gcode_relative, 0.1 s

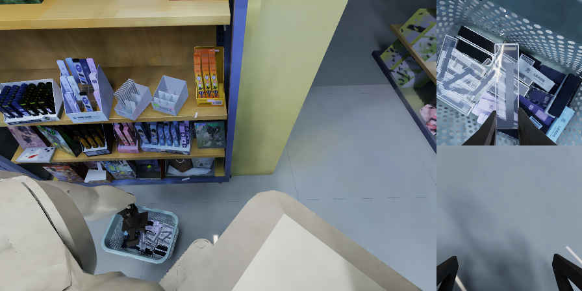R 473 -328 52, 77 -6 -63, 3 -99 13, 89. L 28 468 145, -18 -26 -95, -80 60 -1, 20. Base. Head 40 58. Camera 106 86 1156, 41 35 -84, 65 -76 0

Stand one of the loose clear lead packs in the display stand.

T1 G91 G1 X0.0 Y0.0 Z0.0 A0.0 B0.0 C0.0 S88.9
T2 G91 G1 X-0.9 Y9.0 Z20.0 A1.6 B-0.4 C-1.3 S8.2
